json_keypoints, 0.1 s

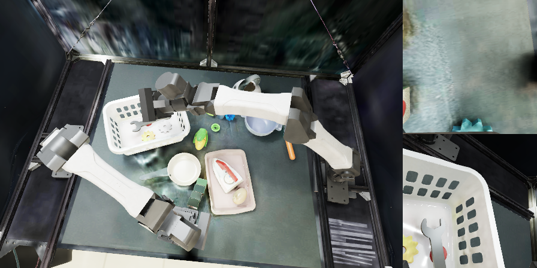R 152 174 127, 15 81 -56, 83 20 51, 38. L -215 71 13, -4 -26 -96, -99 17 0, 50. Camera -259 -10 832, 41 2 -91, 9 -100 2
{"right": {"points": [134.1, 76.8, 194.7, 128.4, 168.3, 112.1, 176.6, 179.9, 141.8]}, "left": {"points": [-209.5, 102.3, 129.0, -249.1, 76.6, 13.2, -180.3, 64.7, 13.4]}}

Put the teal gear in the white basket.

{"right": {"points": [106.3, 37.7, 252.2, 98.3, 131.0, 171.6, 147.5, 142.5, 201.4]}, "left": {"points": [-210.2, 99.7, 129.8, -230.2, 70.0, 14.3, -201.0, 65.1, 14.3]}}
